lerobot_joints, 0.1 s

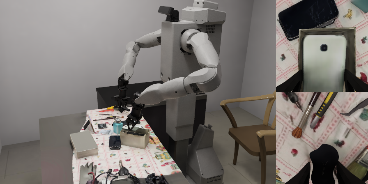R joints -51 -60 92 112 -106 -45 -44, 405 -209 59, 10 6 -99, 45 -89 -1, 40. L joints 59 66 -92 -111 76 51 -11, 477 243 120, 19 -17 -97, -69 -73 -1, 61. Camera 974 1695 913, -33 -88 -34, -94 35 0
{"right_j1.pos": -50.7, "right_j2.pos": -60.2, "right_j3.pos": 92.0, "right_j4.pos": 112.2, "right_j5.pos": -105.9, "right_j6.pos": -45.3, "right_j7.pos": -44.3, "right_grip.pos": 44, "left_j1.pos": 58.8, "left_j2.pos": 65.9, "left_j3.pos": -91.9, "left_j4.pos": -110.6, "left_j5.pos": 76.1, "left_j6.pos": 51.3, "left_j7.pos": -10.6, "left_grip.pos": 68}

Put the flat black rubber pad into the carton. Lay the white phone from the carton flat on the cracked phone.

{"right_j1.pos": -50.6, "right_j2.pos": -60.2, "right_j3.pos": 92.1, "right_j4.pos": 112.3, "right_j5.pos": -106.0, "right_j6.pos": -45.4, "right_j7.pos": -44.7, "right_grip.pos": 0, "left_j1.pos": 58.9, "left_j2.pos": 66.0, "left_j3.pos": -91.8, "left_j4.pos": -110.9, "left_j5.pos": 76.2, "left_j6.pos": 51.5, "left_j7.pos": -10.3, "left_grip.pos": 50}
